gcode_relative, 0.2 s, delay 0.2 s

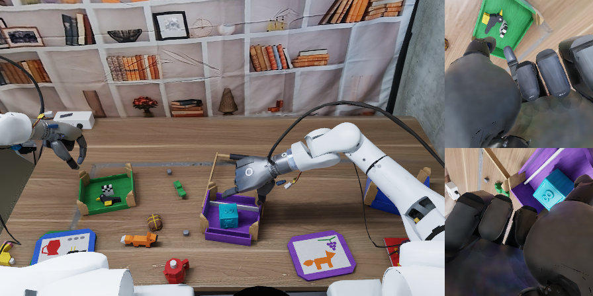R 512 -32 125, 41 7 -91, -19 -97 -16, 85, tips -73 -116 231, -74 -221 229, -28 -136 138, -7 -141 132, 7 -152 120. L 586 443 198, -18 0 -98, 98 1 -18, 16, tips -61 154 218, -61 178 218, -32 148 126, -15 158 120, 5 162 111. Camera -182 47 963, 73 -2 -68, -4 -100 -1

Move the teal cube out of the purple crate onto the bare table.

T1 G91 G1 X0.1 Y11.7 Z-6.6 A-2.8 B-1.6 C3.6 S84.9
T2 G91 G1 X0.0 Y0.0 Z0.0 A0.0 B0.0 C0.0 S17.8
